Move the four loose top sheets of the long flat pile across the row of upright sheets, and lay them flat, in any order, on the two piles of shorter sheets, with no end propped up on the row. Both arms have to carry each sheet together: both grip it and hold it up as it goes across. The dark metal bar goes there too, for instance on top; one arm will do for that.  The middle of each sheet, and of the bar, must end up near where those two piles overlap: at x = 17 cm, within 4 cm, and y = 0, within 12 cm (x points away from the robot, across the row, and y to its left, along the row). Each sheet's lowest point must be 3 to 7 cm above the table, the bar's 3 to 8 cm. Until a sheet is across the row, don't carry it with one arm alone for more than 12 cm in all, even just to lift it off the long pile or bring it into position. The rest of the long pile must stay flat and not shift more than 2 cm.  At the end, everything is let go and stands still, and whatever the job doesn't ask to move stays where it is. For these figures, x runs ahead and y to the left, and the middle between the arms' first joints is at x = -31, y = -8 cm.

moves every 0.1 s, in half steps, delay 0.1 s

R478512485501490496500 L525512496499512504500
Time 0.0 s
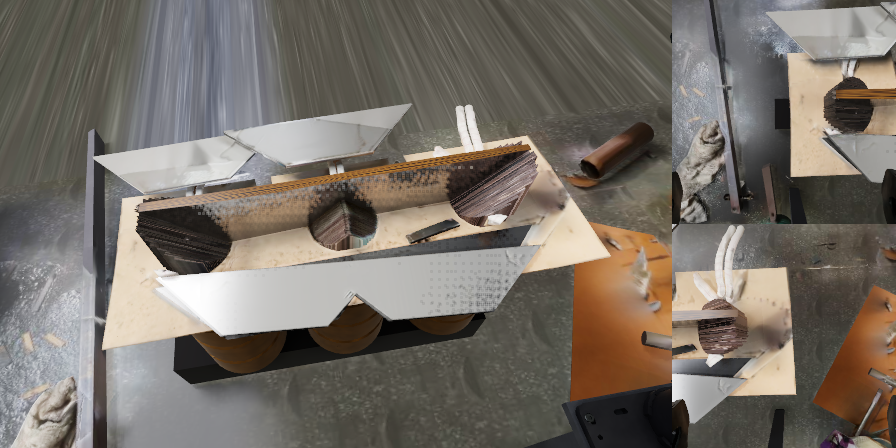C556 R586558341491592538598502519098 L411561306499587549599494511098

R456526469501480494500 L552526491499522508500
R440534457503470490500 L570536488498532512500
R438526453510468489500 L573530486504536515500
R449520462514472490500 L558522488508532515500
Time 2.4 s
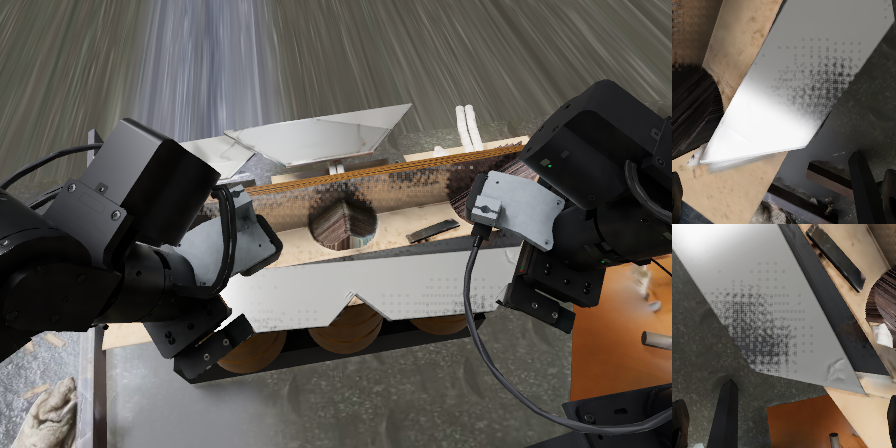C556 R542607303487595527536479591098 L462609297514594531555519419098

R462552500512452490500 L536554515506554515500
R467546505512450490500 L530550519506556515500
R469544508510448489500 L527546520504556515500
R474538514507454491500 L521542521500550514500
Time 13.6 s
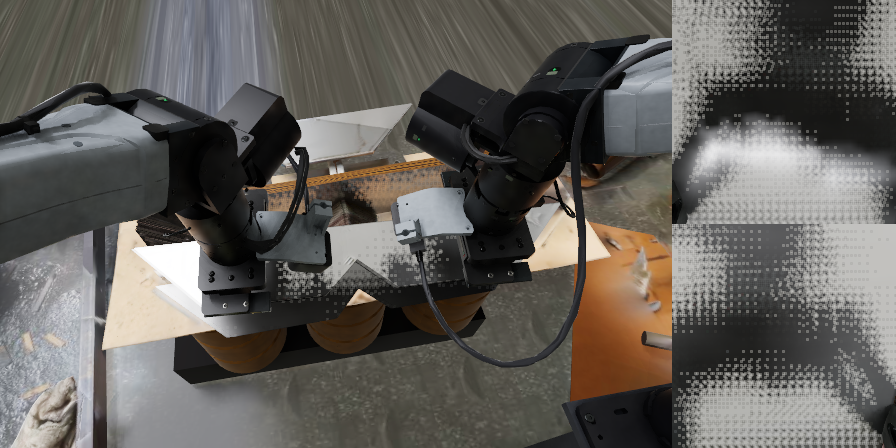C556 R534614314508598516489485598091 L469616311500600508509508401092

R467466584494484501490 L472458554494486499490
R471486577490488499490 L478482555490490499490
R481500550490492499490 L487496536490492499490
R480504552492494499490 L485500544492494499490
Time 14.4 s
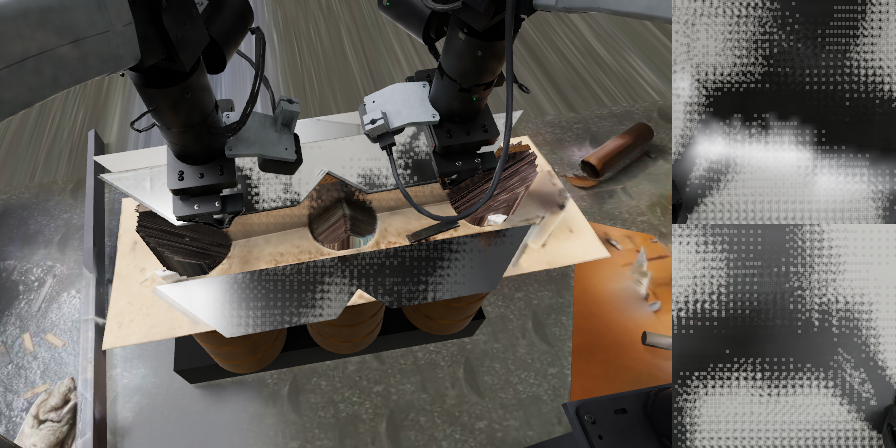C556 R525602338506598517482484597091 L461604331498600508516508402092

R478514566494496499490 L483510562495496495490
R471514585494496499490 L476510579495496495490
R479518564496496499490 L483514562495498495490
R479530560494496499490 L485526558495498495490
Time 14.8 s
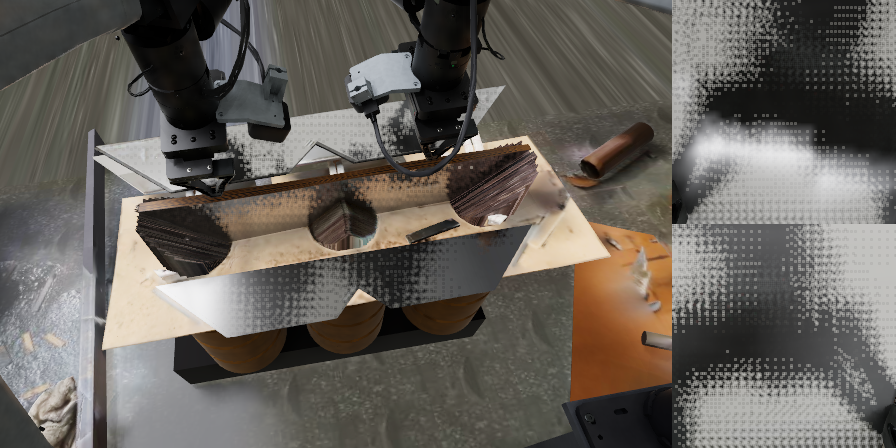C556 R521601349506598517481484597091 L457602341498600508517508402092

R479540562494496499490 L485534560495498495490
R472546581494496499490 L478540578495496493490
R481544562 L485540560497498493490
R485560550 L491556549495498493490
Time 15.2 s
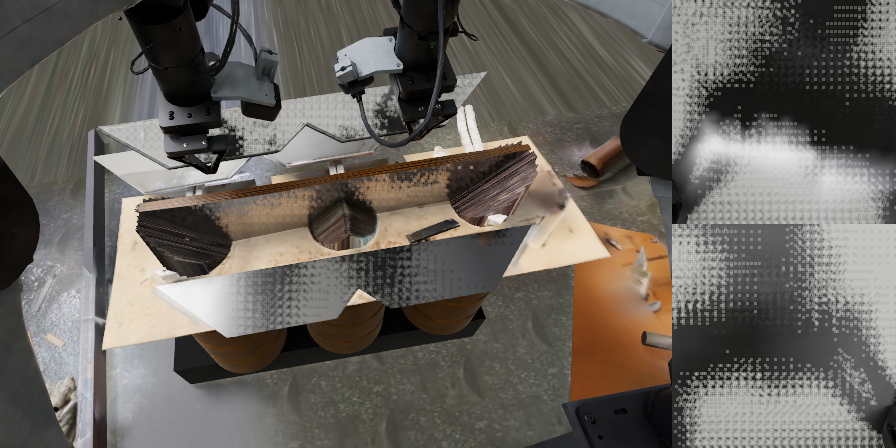C556 R517603359505599516481485597091 L453605352497600507517508402092

R487572545 L494568544495498493490
R486582557 L492578555497498493490
R488576551 L495572550499498494490
R492572541 L498568540501498492490
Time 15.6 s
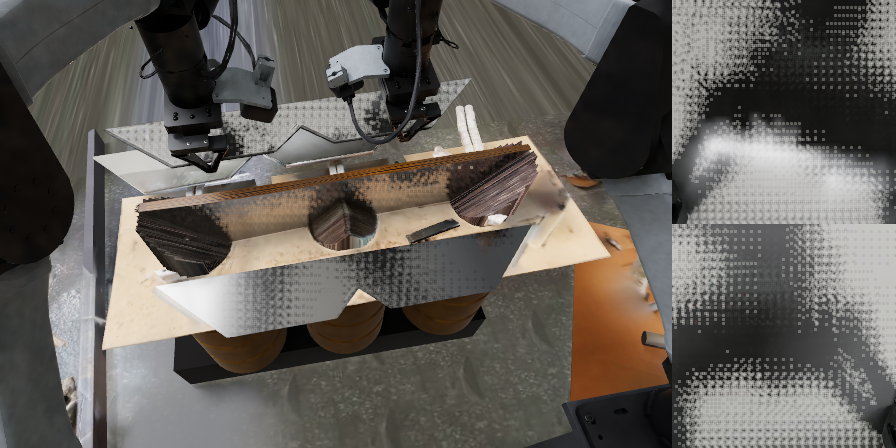C556 R515611364506599513481489598091 L451612357497600504517504402092

R495562536 L501558536505498493490
R494560540508496501490 L500556538507498493490
R494564538506496501490 L499560534507498493490
R495566532 L502562529505496493490
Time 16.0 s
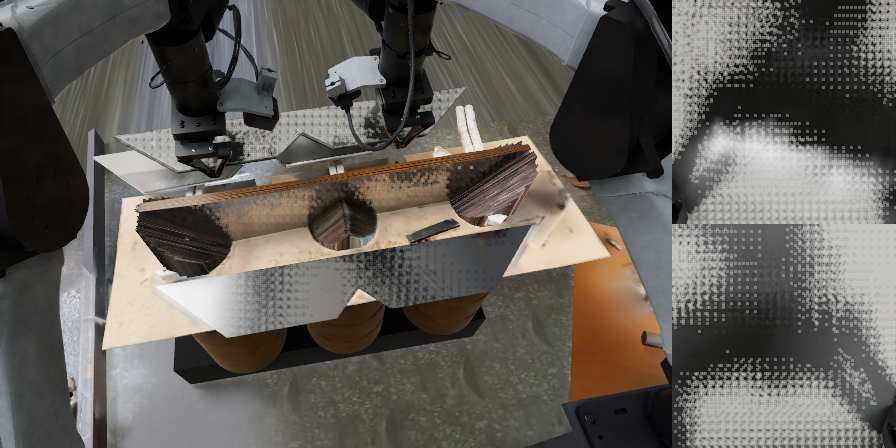C556 R515616366506599512482489598091 L451617359497600504516504401092

R494562527 L500558524503496492490
R496562526 L501558522503496492490
R494562525 L501556520503496492490
R495556523 L501552518503496492490
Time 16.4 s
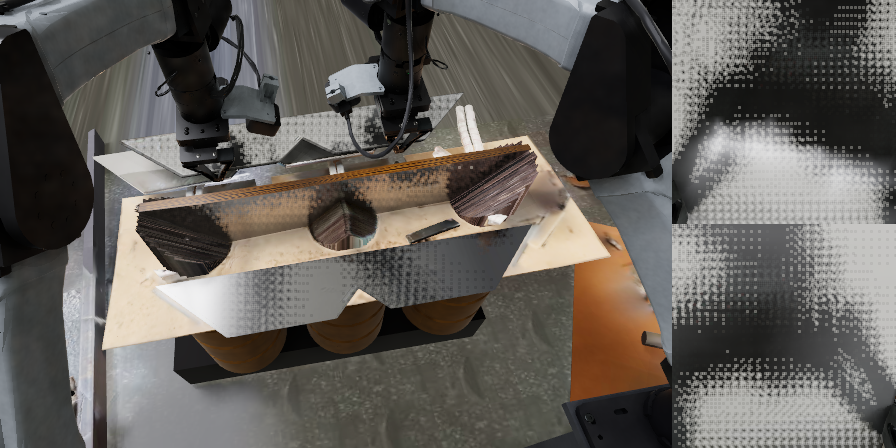C556 R515619367506599513482489598091 L451621360497600504516505401092

R495558523 L501552518503496492490
R497560522 L501554518501496492490
R497558522 L502552516501496492490
R497554520 L502548516501496492490
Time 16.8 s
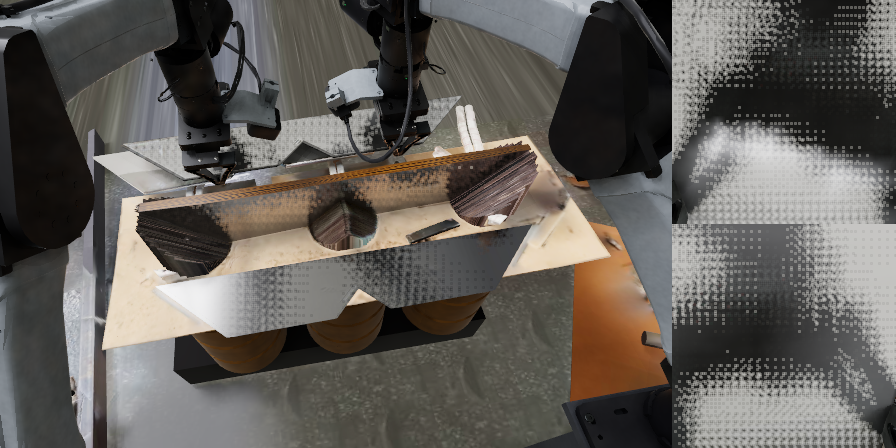C556 R515621368506599513482488598091 L450623361497600505516505401092

R495546518 L502542512501496492490
R495544518 L502538512501496492490
R495544518 L502538512501496492490
R495544518 L502538512501496492490
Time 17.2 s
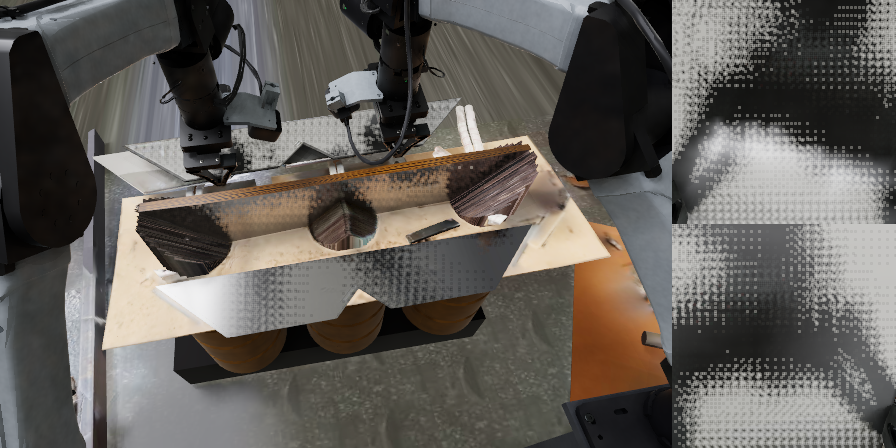C556 R515622368506599513482488598091 L450624361497600505516505401091

R496540516 L502534512501496492490
R498526514 L505520509501496492490
R499510510 L503504507503498492490
R499506506 L503498505503498494490
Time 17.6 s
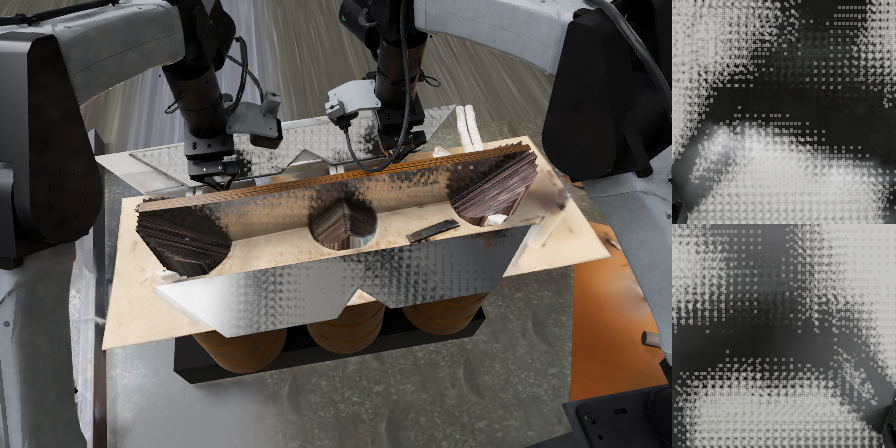C556 R514627370506599513482488598091 L450629362497600505516505401091

R500506502 L504498501
R500506500 L504498499
R500506500 L504498499
R500506500 L504498499
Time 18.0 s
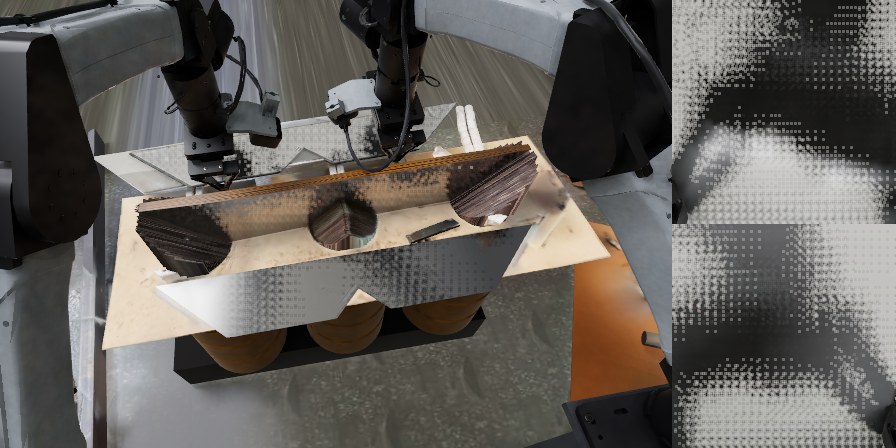C556 R514627370506599514481487597091 L450629363498600506517506402091

R500504498500498498514 L504498499498498498514
R500504498500498498508 L502498498500498498508
R500504498500498498507 L504496499500498498507
R500504500 L509498491
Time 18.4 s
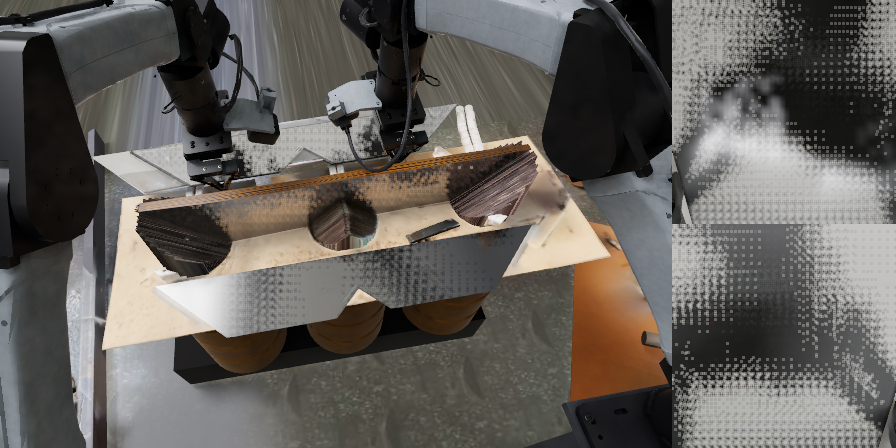C556 R514627370506599515478487597098 L449629364499600507520507402098

R498504498500508502500 L514498484494508501500
R498504498498508502500 L514500484494508501500
R498494500500508502500 L510490485496506501500
R498486502501508504500 L510480487498506500500
R498470500503508505500 L510466487502506500500
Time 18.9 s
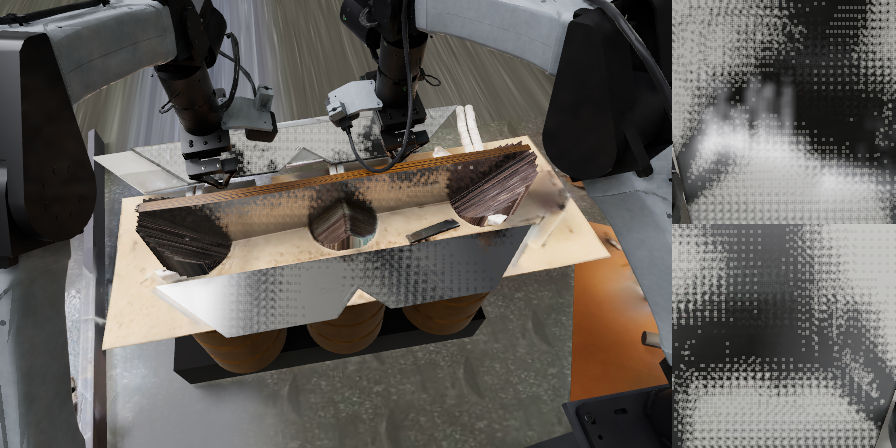C556 R514627370506599515476487596098 L448629365499600508521508403098

R498456498507508507500 L508452487506506499500
R501424490505508507500 L495422477504506499500
R507390483505508507500 L483400467502506500500
R511362469507508507500 L453392451
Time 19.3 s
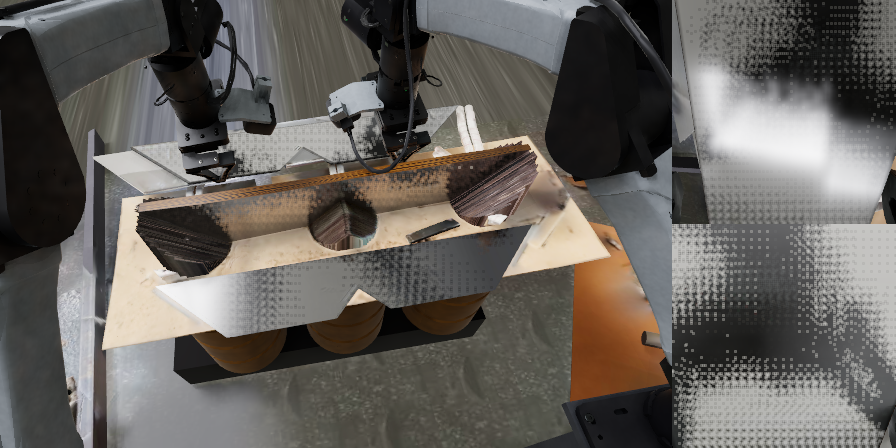C556 R515627369507599514476488596098 L449623365500599512521512403098

R512338459511508510500 L427390435496506501500
R507356467513508510500 L434420442494506501500
R505382464513508510500 L440448441490506501500
R506420462509508507500 L458480441486510500500
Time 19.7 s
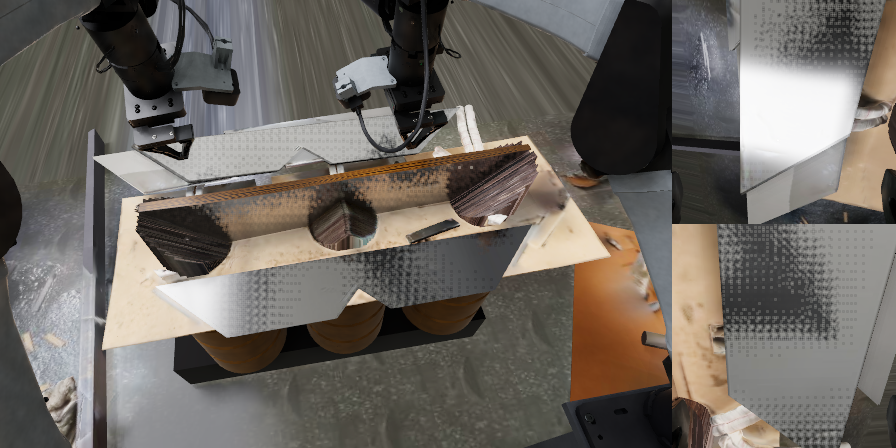C556 R518613365506599514476488596098 L438606361499598518523518404098

R506440458507508507500 L464496440482510499500
R497436465509508509500 L464492444484510500500
R489428478514508512500 L467486451488508500500
R484426487518510515500 L474484454490508499500
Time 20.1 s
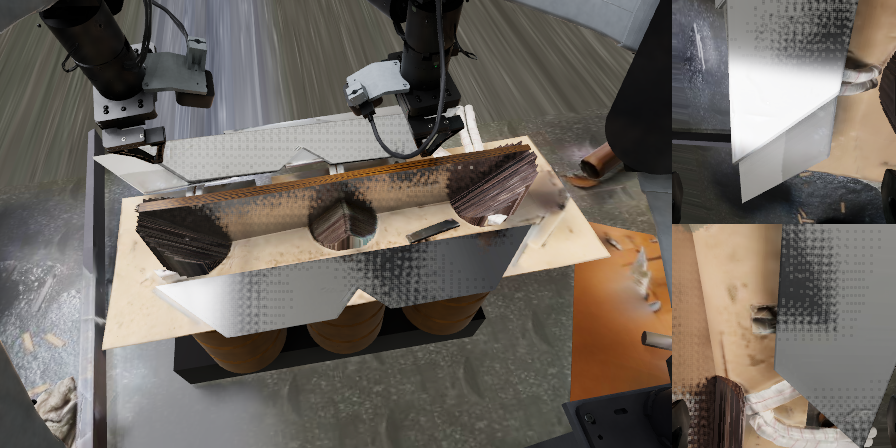C556 R522611359509599510476492597098 L432604357499599515522515404098

R486434488516510514500 L484488457490508499500
R483440491516510514500 L486494459488508498500
R481442495518508515500 L486496459488508498500
R480442497518508515500 L486498459488506498500
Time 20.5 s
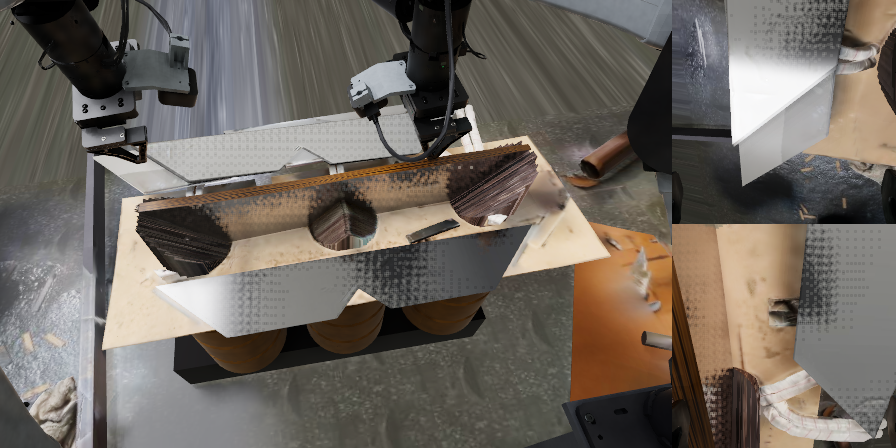C556 R523610355510599509476494597098 L429602355499599516521516403098

R478440499520508515500 L486496459488506498500
R477438503520508515500 L489494462490506499500
R477440507520508515500 L495496465490506499500
R476442511520508515500 L501498466490506499500
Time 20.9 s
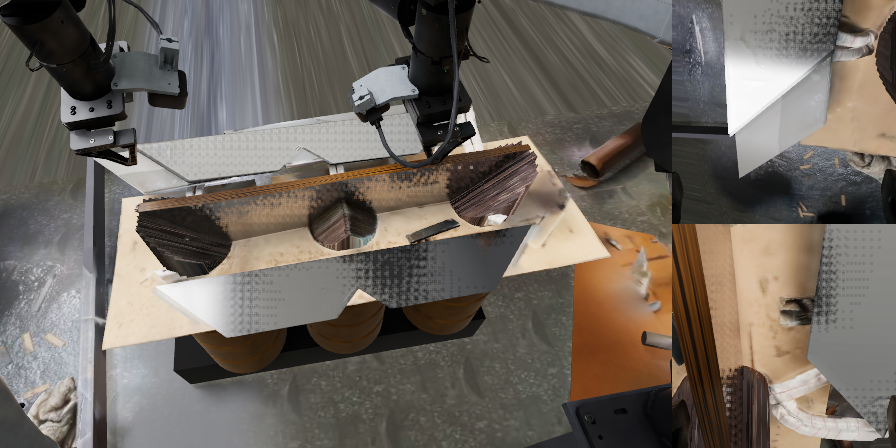C556 R524609353510599509476494597098 L426602354499599515521515403098

R476444511520510515500 L502498470490506499500
R476442511520510515500 L502500470490506499500
R476442511520508515500 L502500470490506499500
R480446511518508515500 L502500474490506499500
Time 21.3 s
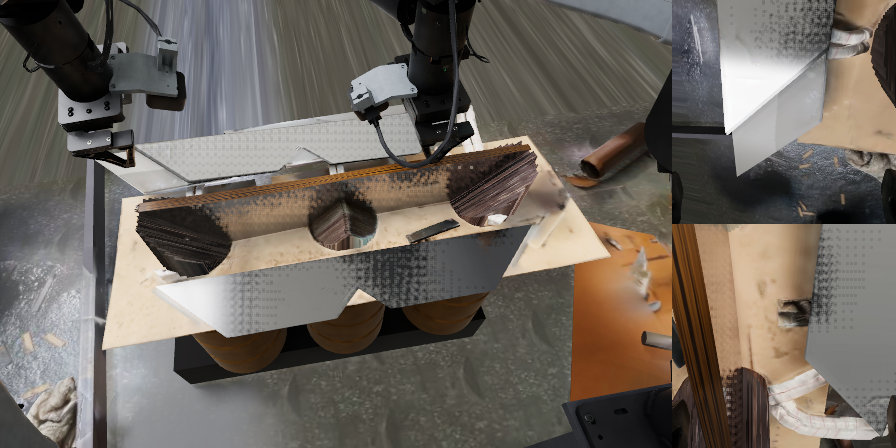C556 R523608353509599511477492597098 L427602353499599514520514403098

R488464510513506510500 L501498482492504499500
R495484509505504505500 L499500490
R497500506
R497504504
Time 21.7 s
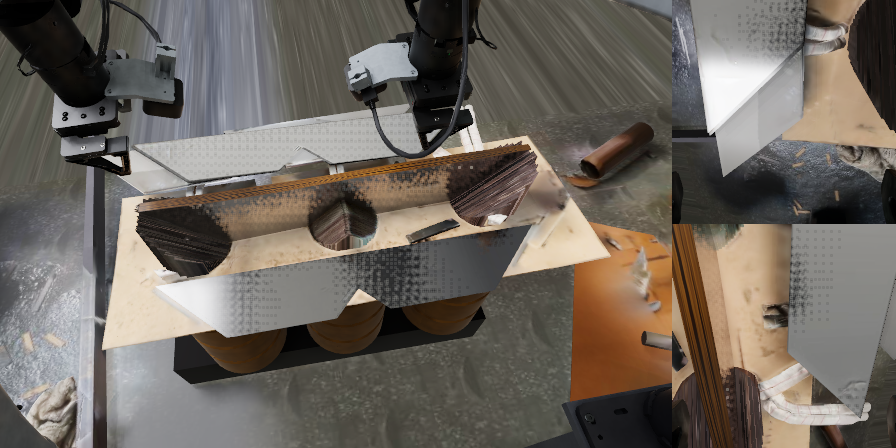C556 R521602354504599516480485597098 L427602349500599510518510402098

R497504504 L499498504
R497502504 L499498506
R497502504 L499498506
R499504504 L499498506
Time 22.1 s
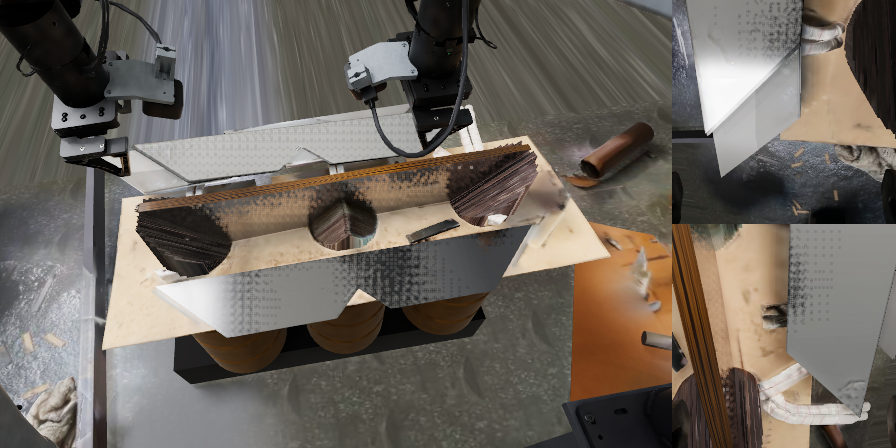C556 R521601354504598517481484597098 L427602349500600510518509402098

R500508502 L499498506
R502510500 L499498506
R502510500 L499498506
R502512500 L499500504
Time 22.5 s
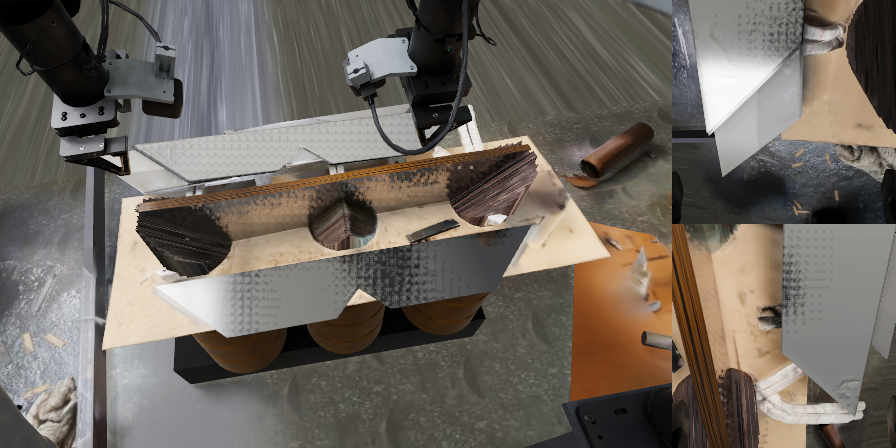C556 R521601355503598518481483597098 L427602349500599510518510402098

R502510500
R502506500
hold
hold
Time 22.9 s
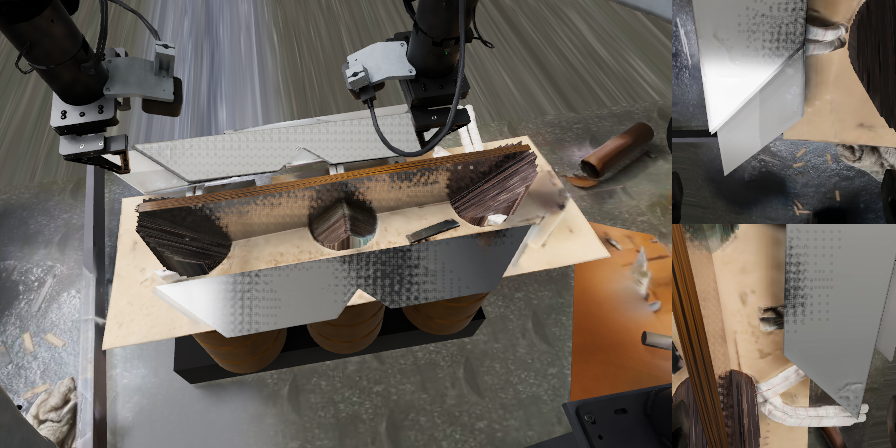C556 R521602355504599517481484597098 L427602350500599511518510402098

hold
R508500471502496500460
R519498442502492500460
R519492442502492502460
R513472437507490507470
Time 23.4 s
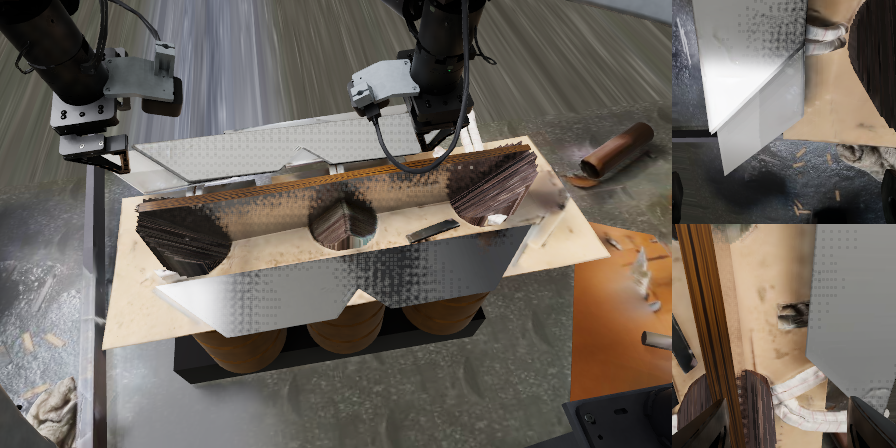C556 R523606349506599513479489597054 L427602350500599511518510402098

R511472437512490512480
R517486428509490507494
R514504429509488507500
R511520437509488509500
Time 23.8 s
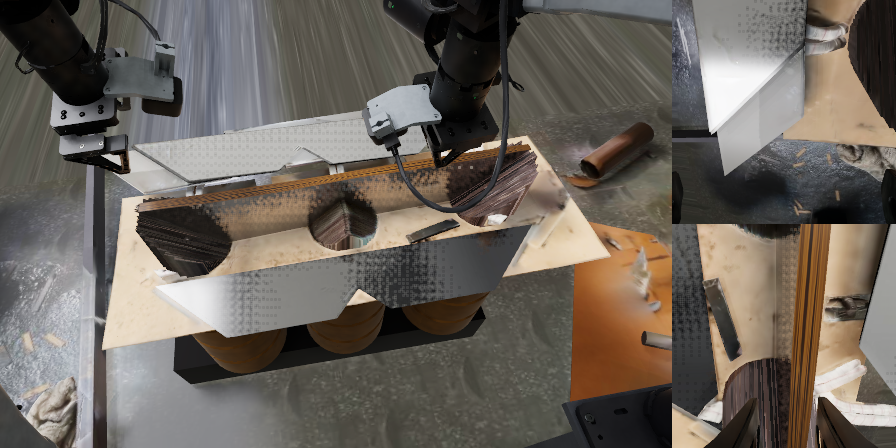C556 R527606338505599515475487596029 L427602350500599511518510402098

R512528443509490509500
R506538458509490509500
R498540473510490512500
R494542483510490512500
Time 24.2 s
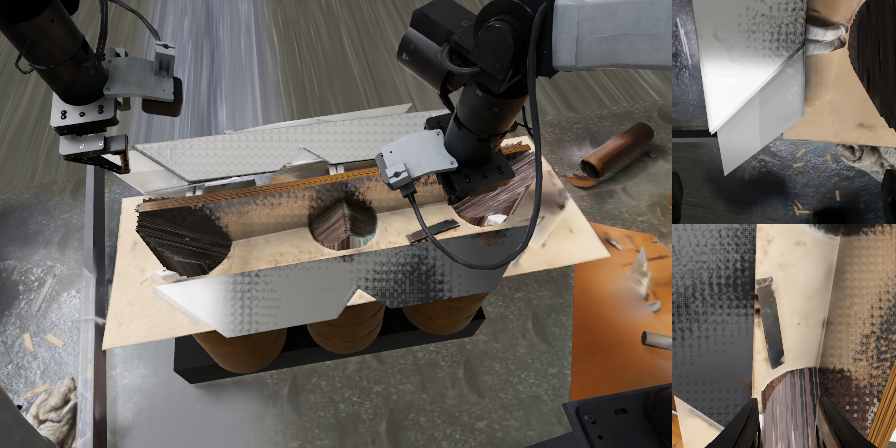C556 R531614329504599515470487595029 L427602350500599511518510402098

R492530489508492511500
R486520496508494511500
R484512502508494511500
R486512500506496511500
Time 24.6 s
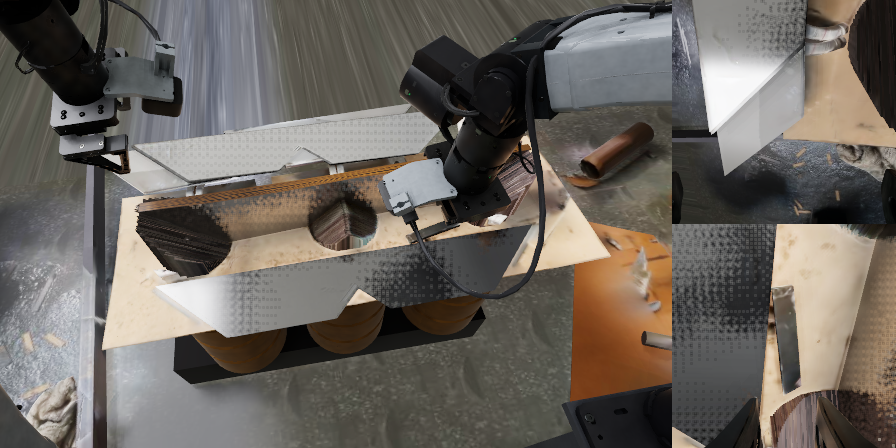C556 R531621327502599517468485594029 L427602350500599511518510402098

R490514497505496509500
R493516493501496506500
R493510491501496506500
R493512493
